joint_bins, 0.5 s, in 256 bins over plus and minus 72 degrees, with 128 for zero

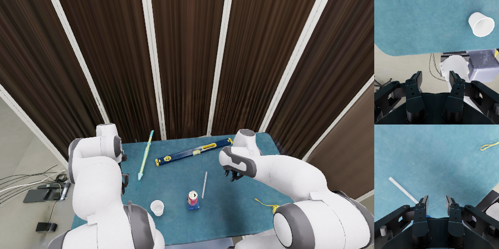R joints 13 -16 -10 -152 4 128 9, 371 -214 186, -14 9 -99, -80 -60 6, 32. L joints 25 -19 -7 -140 7 89 -27, 264 369 283, -54 -2 -84, -1 -100 3, 50. Camera -111 60 1139, 68 -4 -73, -5 -100 1

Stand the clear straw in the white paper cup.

138 171 132 155 144 131 86 97 138 127 150 132 133 158 160 151
